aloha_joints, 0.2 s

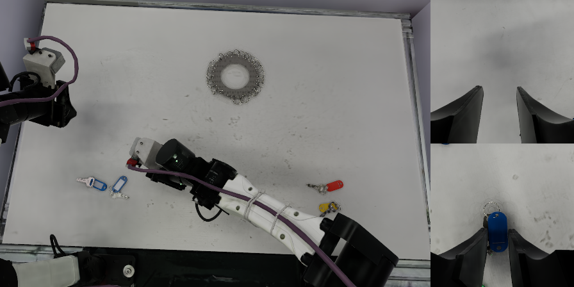R joints 58 119 79 -10 -10 -11, 251 135 39, 20 63 -75, 95 -31 0, 23. L joints 17 96 71 -36 19 28, 381 389 119, 54 -15 -83, -26 -96 0, 41. Camera 158 17 767, 22 0 -97, 4 -100 1
[0.299, 1.676, 1.239, -0.624, 0.323, 0.481, 0.46, 1.010, 2.080, 1.386, -0.182, -0.170, -0.188, 0.25]

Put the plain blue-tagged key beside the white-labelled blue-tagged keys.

[0.299, 1.676, 1.239, -0.624, 0.323, 0.481, 0.47, 1.065, 2.159, 1.578, -0.160, -0.156, -0.129, 0.00]
